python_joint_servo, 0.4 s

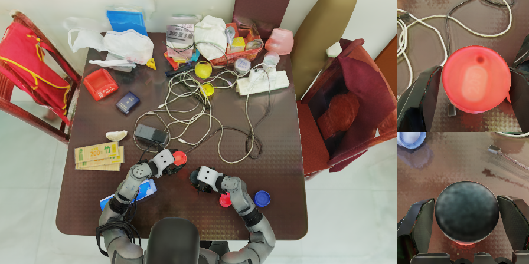R joints -40 -35 20 -17 16 45 53, 286 -23 71, 25 78 -57, 95 -31 0, 53. L joints -47 40 -12 -20 -30 60 -35, 339 41 127, 50 -73 -47, -84 -53 -7, 53. Camera 76 -40 1108, 35 2 -94, 6 -100 0
right.servo_j([-0.694, -0.614, 0.349, -0.299, 0.271, 0.794, 0.919])
right.gripper.move(0.053)
left.servo_j([-0.817, 0.704, -0.207, -0.346, -0.523, 1.046, -0.604])
left.gripper.move(0.053)

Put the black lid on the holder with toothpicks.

right.servo_j([-0.688, -0.618, 0.354, -0.298, 0.266, 0.788, 0.916])
right.gripper.move(0.012)
left.gripper.move(0.013)
